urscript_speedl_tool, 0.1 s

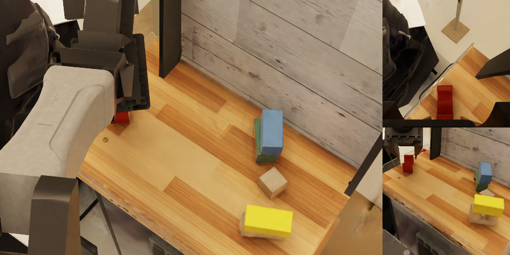R -106 761 429, -6 83 55, 99 0 11, 45. Camera 819, 0 89 46, 100 0 0

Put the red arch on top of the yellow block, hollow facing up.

speedl(in_tool([-0.010, -0.001, 0.039, 0.00, 0.00, 0.00]), a=5)
rq_move(100)
